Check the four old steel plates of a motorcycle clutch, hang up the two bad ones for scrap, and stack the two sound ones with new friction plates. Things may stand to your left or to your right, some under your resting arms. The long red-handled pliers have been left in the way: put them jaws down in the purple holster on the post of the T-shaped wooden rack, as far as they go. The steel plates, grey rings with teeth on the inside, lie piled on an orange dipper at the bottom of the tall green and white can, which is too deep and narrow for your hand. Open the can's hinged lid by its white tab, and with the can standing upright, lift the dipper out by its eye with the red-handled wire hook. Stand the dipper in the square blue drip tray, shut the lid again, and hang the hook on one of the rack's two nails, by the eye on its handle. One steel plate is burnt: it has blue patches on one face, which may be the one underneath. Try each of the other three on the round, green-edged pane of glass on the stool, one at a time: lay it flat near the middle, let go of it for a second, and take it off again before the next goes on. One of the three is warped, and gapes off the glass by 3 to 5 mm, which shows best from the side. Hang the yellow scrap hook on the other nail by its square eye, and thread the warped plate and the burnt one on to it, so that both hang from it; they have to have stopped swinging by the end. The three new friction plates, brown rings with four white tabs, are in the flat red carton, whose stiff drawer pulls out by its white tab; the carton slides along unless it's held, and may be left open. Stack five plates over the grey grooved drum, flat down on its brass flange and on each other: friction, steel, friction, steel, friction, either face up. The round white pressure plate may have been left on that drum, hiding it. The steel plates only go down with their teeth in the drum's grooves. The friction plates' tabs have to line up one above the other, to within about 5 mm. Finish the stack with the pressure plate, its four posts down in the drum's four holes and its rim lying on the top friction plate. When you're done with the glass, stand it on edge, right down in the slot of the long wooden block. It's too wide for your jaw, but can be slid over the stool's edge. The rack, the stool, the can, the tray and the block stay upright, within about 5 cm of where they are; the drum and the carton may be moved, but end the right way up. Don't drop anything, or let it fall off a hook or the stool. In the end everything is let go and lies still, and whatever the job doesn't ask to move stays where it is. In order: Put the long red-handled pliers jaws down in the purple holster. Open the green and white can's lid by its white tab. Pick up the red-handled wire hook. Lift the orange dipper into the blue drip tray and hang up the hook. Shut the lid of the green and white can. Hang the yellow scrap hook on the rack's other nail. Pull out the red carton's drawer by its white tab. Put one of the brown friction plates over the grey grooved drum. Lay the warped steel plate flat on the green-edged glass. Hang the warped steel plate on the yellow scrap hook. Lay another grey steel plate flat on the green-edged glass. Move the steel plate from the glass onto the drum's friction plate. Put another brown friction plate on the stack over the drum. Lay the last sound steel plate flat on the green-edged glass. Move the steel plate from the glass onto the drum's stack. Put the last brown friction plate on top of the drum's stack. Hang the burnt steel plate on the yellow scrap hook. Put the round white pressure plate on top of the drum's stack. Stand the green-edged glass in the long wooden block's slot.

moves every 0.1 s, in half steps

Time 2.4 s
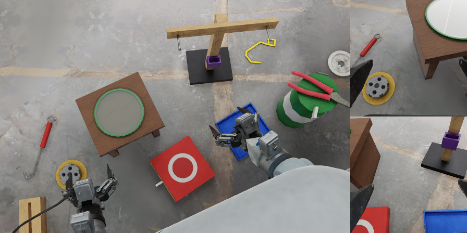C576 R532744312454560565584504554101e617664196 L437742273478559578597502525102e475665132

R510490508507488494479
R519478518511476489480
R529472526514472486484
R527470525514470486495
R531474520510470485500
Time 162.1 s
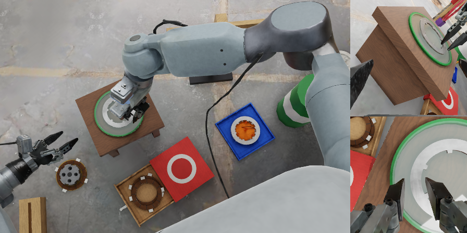C576 R463756310480594472419500559027e561650325 L421751299567535566567433467101e426689188

hold
hold
hold
hold
hold
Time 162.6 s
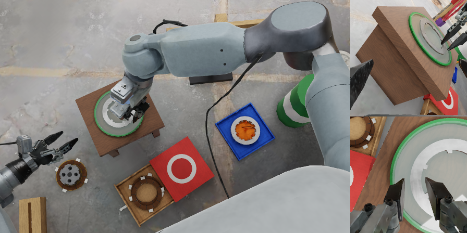C576 R463756310480594472419500559027e561650325 L421751299567535566567433467101e426689188

R499502502
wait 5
R499504502
R497504501
R499504502
R502504501
R502504501
R502504501
R502504501
R502504501
R502504501
R502504501
R502504501
R502504501
R502504501
R502504501
R502504501
R502504501
R503506499
R503506499
R503506499
R503506499
R503506499
R503506499
R503506499
R503506499
R503506499
R503506499
R503506499
R503506499
R503506499
R503506499
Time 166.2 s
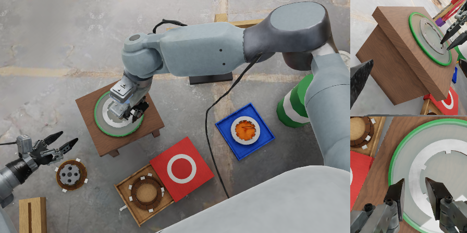C576 R463756311479594472419500559027e561650325 L421751299567535566567433467101e426689188

R503506499500500500472
R503506499500500500472
R504504500501500498482
R504504501501502498487
R504504501501502498487
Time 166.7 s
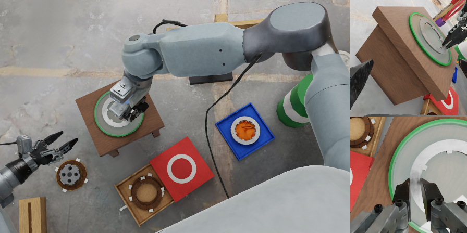C576 R463757310480594472419500559014e561650325 L421751299567535566567433467101e426689188

R504504501500500500487
R502504501
R504504501
R504504501
R504504501
R504504501
R504504501
R502504501
R502504501
R504504501
R502504501
R502504501
R502504501
R502504501
R508476501
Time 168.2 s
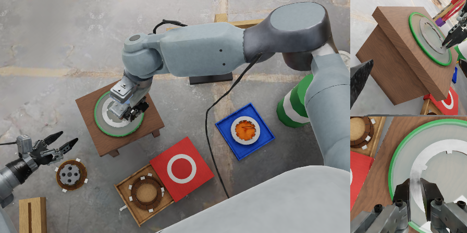C576 R463756310480594472419500559014e563650325 L421751299567535566567433467101e426689188

R514450503500504500490
R533448508497510507490
R548458509492514514490
R559476507491514512490
R556478504493512512490
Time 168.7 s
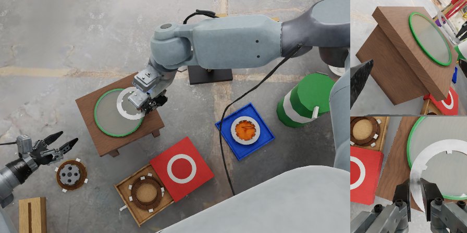C576 R475749314471591471426498568014e580647325 L421751299567535566567433467101e426689188

R556478504492514514490
R565480509491516514490e605504465
R536486501494510511490e563508475
R535484503494510511490
R547478505492512514490
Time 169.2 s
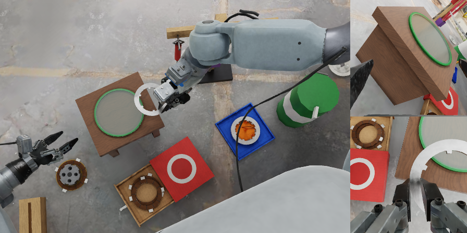C576 R489746316458586470435495576014e600646319 L421751299567535566567433467101e426689188

R568484517493518512490
R538486506495510509490
R535484503495510509490
R546478509493514512490
R569484515493516512490
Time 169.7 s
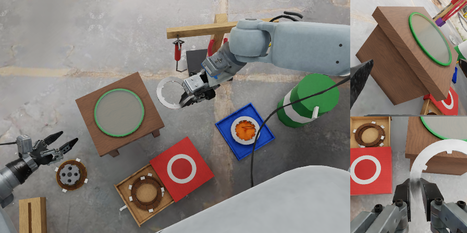C576 R504744319447580471446495584014e617642310 L421751299567535566567433467101e426689188

R538488508496510509490e542494467
R538488508495510509490e541494466
R548480509492514514490
R572484519493518512490
R543490512495512507490
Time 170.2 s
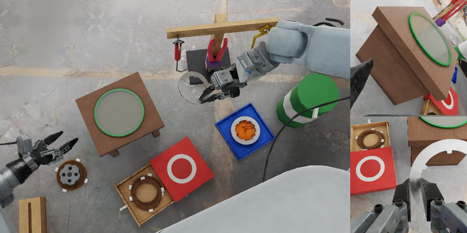C576 R516741321437573474456495590014e629637301 L421751299567535566567433467101e426689188

R540490513495510507490
R548482514493514512490
R574488524494518511490
R544492514497510507490
R542490514497512507490
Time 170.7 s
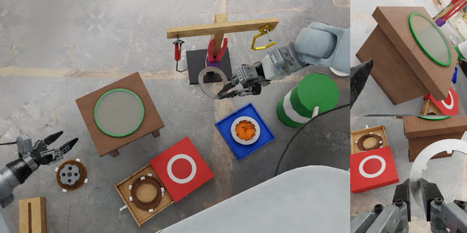C576 R530739324430568477467497594014e635632295 L421751299567535566567433467101e426689188

R550484515493516512490
R576490520491518512490
R547496511495510507490
R547496511496510505490
R553484513493514512490
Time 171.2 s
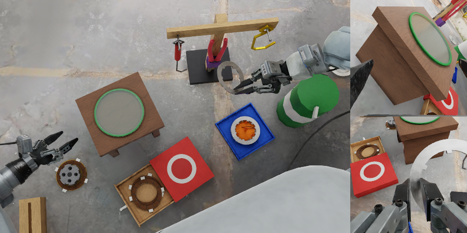C576 R543735327420558483480500598014e639627290 L421751299567535566567433467101e426689188

R577490518491518512490
R550498510496510505490
R545496511496510505490
R552484515493514512490
R577492518492518510490
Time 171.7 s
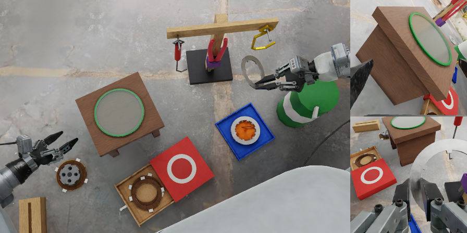C576 R557733331413549491492505600014e642624287 L421751299567535566567433467101e426689188

R551498513496512505490
R548496509495510507490e507506488
R555486514493514512490e505510487
R574490519494518511490
R546494513498510506490
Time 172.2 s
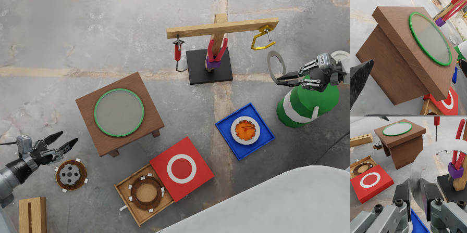C576 R570731333409542498503510599014e643624285 L421751299567535566567433467101e426689188

R543496523493512506490
R549488535489520513490
R546496530493516508490
R522502543490516503490
R502500563485522505490
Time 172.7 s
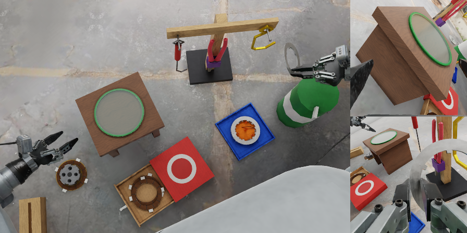C576 R581730340408537508516519597014e642627285 L421751299567535566567433467101e426689188

R495494560489518507490
R490494550492512504490e498522495
R485496546495510502490e498520493
R485494541497510503490
R486496531495508502490
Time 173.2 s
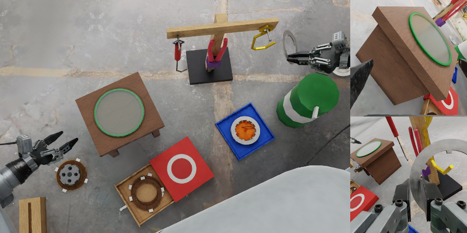C576 R579731352408537517528529592014e641632285 L421751299567535566567433467101e426689188

R488494527497506503490
R486492527499506504490
R489492524
R488492521499504502490
R487492523499504502490
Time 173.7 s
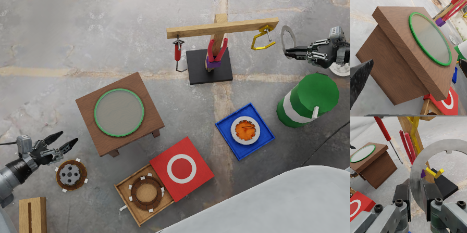C576 R578731357409537520532531589014e641633286 L421751299567535566567433467101e426689188

R486492520499504504490
R488492515
R494492511
R495492509
R493492508
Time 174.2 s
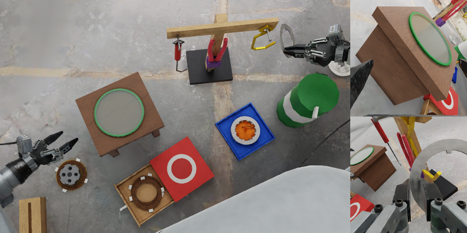C576 R577731358409537521533533589014e640634286 L421751299567535566567433467101e426689188

R493492508
R493492508
R496494505
R497494503
R497494503
R497496503
R497496503
R497496503
R497496501
R497496501
R497498501
R497498501
R497498501
R497498501
R497498501
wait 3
R482510496499500497490
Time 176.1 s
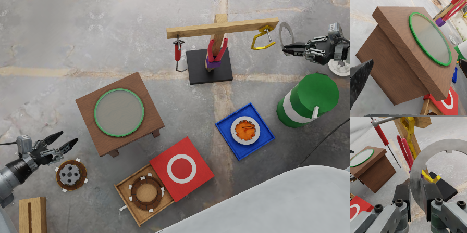C576 R576730359409536521533532589014e640635286 L421751299567535566567433467101e426689188

R466522494
R456526488
R457530488498498499490
R464528488
R469526492
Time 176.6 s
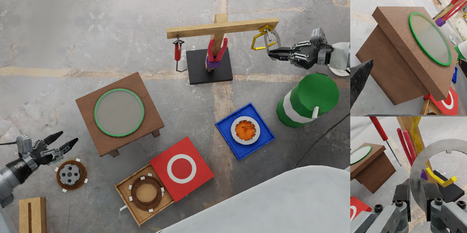C576 R568736358409537521533532589014e639638287 L421751299567535566567433467101e426689188

R475528493
R479524494
R489520496
R496518499
R500520500
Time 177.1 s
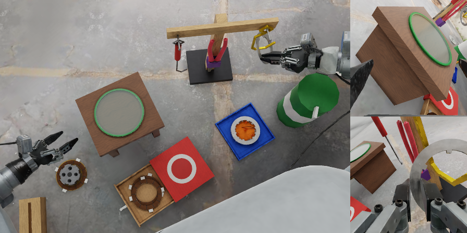C576 R563741357409537520533532589014e637642288 L421751299567535566567433467101e426689188

R503520499
R504518500
R504518500
R503516499
R503510497e501510492
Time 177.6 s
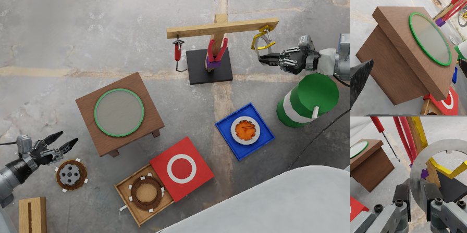C576 R563745357409537520533532589014e635645288 L421751299567535566567433467101e426689188

R503504497e504506491
R504502500
R503504499
R501504496
R501504496
R501502496
R503502497
R501502496
R503504497
R503504497
R503502497
R501502496
R501502496
R503502497498500499514
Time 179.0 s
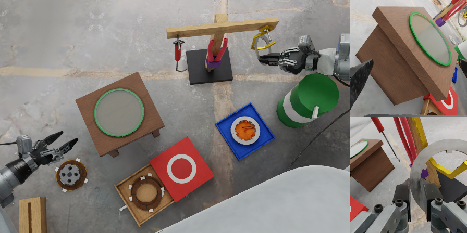C576 R563745357409537520533532589014e635646287 L421751299567535566567433467101e426689188

R503504497498500499511
R503502497500500500509
R503502499
R503504497
R503504497
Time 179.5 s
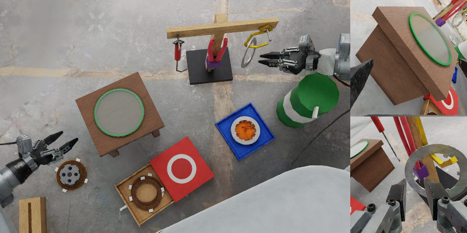C576 R563745357409537520533532589023e635646287 L421751299567535566567433467101e426689188

R503504497
R503504497
R503504497
hold
hold
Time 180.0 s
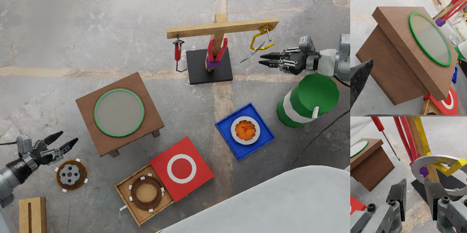C576 R563745357409537520533532589023e635646287 L421751299567535566567433467101e426689188

hold
hold
hold
hold
hold
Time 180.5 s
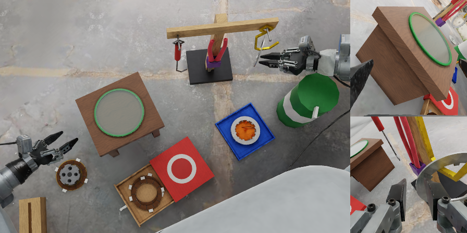C576 R563745357409537520533532589023e635646287 L421751299567535566567433467101e426689188

hold
hold
hold
hold
hold
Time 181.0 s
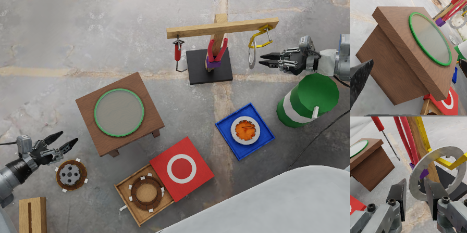C576 R563745357409537520533532589023e635646287 L421751299567535566567433467101e426689188

hold
hold
hold
hold
hold
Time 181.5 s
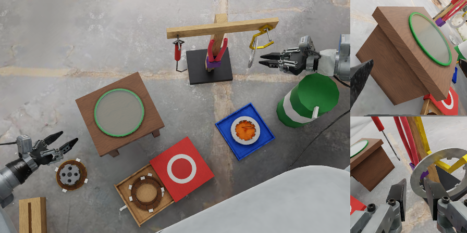C576 R563745357409537520533532589023e635646287 L421751299567535566567433467101e426689188

hold
hold
hold
hold
hold
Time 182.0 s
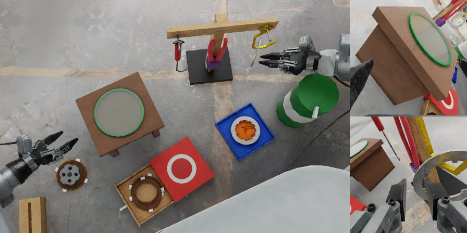C576 R563745357409537520533532589023e635646287 L421751299567535566567433467101e426689188

hold
hold
hold
hold
hold
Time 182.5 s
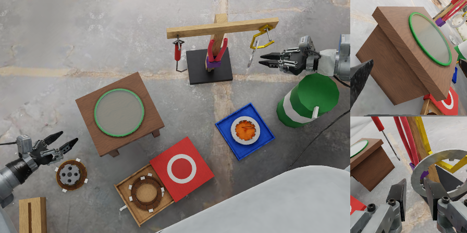C576 R563745357409537520533532589023e635646287 L421751299567535566567433467101e426689188

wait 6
R513490499
R529480496
R543474493501500496500
R545472489
R532476467503502486516
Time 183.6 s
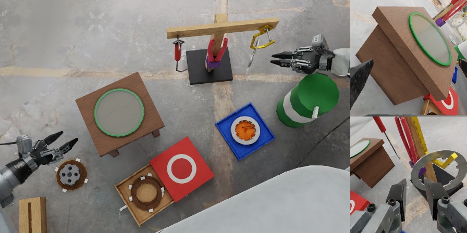C576 R572741355411540522535530589026e639639285 L421751299567535566567433467101e426689188

R520484448505502474516
R497488424505496474511
R480494418504496478500
R469502418499494485500
R463506418495490490500
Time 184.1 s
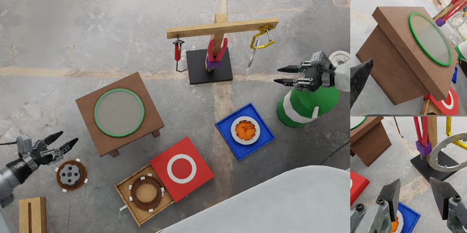C576 R572740340421557522539518590039e645619282 L421751299567535566567433467101e426689188

R468508437496492492500
R470512444496494494500
R468516439495492496500
R466516436494492498500
R469524439496494494500
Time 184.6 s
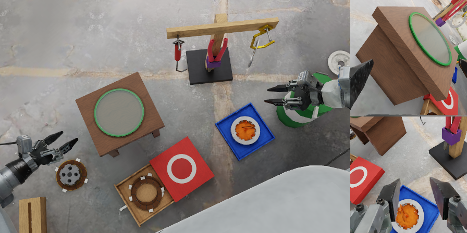C576 R566744327422561516534519592039e645616282 L421751299567535566567433467101e426689188

R469534439496496492500
R470530444498496495500
R475536448501498492500
R478548451502500488500
R476544450501500492500
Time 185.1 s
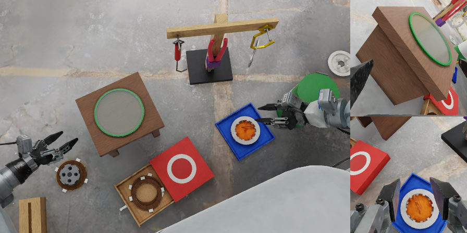C576 R560755314428568516534514593039e645621282 L421751299567535566567433467101e426689188

R480548456504502491500
R487558461505504487500
R486556458504502489500e500546483
R489532472503502493500e502530484
R493526485504504495500
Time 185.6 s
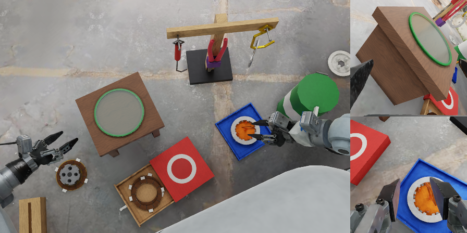C576 R557766306435573520537508593039e644629280 L421751299567535566567433467101e426689188

R492526488505502493500
R494528483502502494500
R497522486502502494500
R497520486
R498516489501500496500
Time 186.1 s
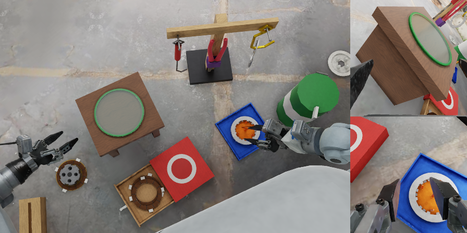C576 R556772303439575523539503592039e644635279 L421751299567535566567433467101e426689188

R499516491
R499514491501502496500
R501514492
R498512489501500496500
R498508493
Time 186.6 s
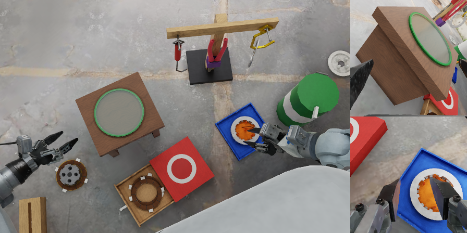C576 R556776302442577525540500592039e643638278 L421751299567535566567433467101e426689188

R500502496
hold
hold
hold
hold
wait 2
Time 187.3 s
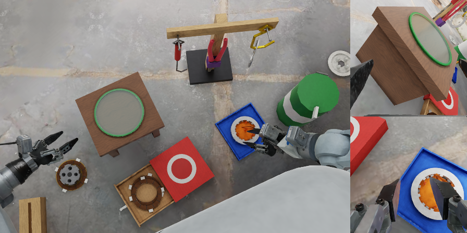C576 R555776301442577525540500592039e643639278 L421751299567535566567433467101e426689188

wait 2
R497514501500506500495
R497528503500512500495
R496540500500516500489
R499546504500520500491
R497550501500514500494
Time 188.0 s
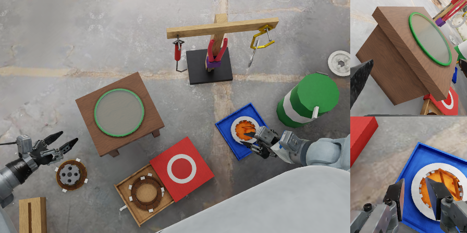C576 R554784301445577532551500586028e641646275 L421751299567535566567433467101e426689188

R502548501
R505542504
R505526504
R502520507
R502520507
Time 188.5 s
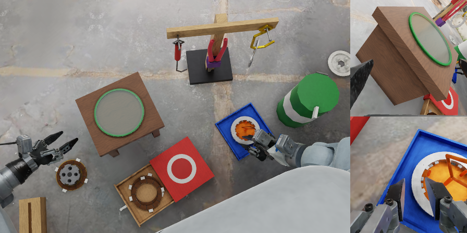C576 R554792301445577533552500586027e638653273 L421751299567535566567433467101e426689188

R500520506
R500516504
R500516506
R500516504
R500516506
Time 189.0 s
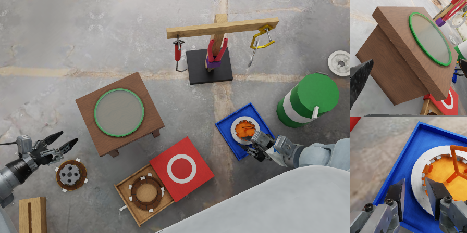C576 R554796301445577533552500586027e637657272 L421751299567535566567433467101e426689188

R500512504
R498504506e500506489
R498500506e502504490
R500500504
hold
